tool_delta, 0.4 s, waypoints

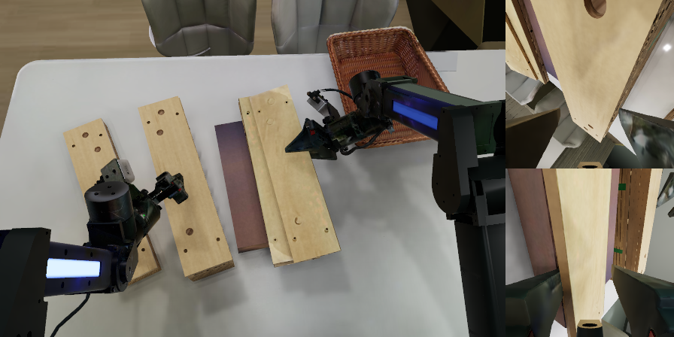R 88 698 333, -81 58 -12, -57 -82 -10, 43. L -166 678 251, 23 63 74, -75 60 -27, 65. Camera 800, 0 92 39, 100 0 0

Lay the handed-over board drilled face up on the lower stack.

R499514493499500500457 L463506441517500489501
